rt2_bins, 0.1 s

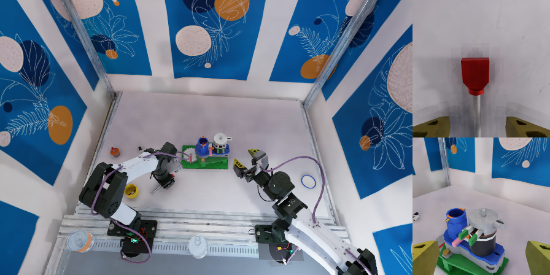R 238 -134 241, 80 60 -4, 60 -80 0, 68. L 211 203 24, 2 -2 -100, -71 -71 0, 42. Camera -165 18 991, 55 0 -84, 4 -100 3

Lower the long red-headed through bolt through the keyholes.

0 128 128 128 128 128 128 70 128 128 128 128 128 128 142
